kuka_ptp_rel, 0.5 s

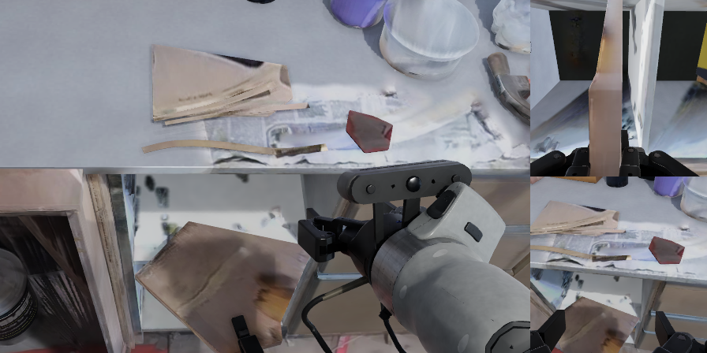R joints 25 -30 38 -57 -23 64 41, 96 -205 79, 74 8 -67, 11 -99 0, 88. L joints 22 -77 -89 -89 13 96 0, 100 -115 -339, 97 26 -2, -2 -1 -100, 23. Camera -250 -2 696, 53 -15 -83, -8 -99 13

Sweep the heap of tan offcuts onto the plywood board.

R: PTP_REL {A1 -0.09, A2 1.60, A3 0.31, A4 -0.91, A5 -0.10, A6 2.52, A7 0.29}
L: PTP_REL {A1 -25.77, A2 5.31, A3 12.44, A4 -19.91, A5 6.96, A6 18.00, A7 4.26}
L: GRIP(0.2)
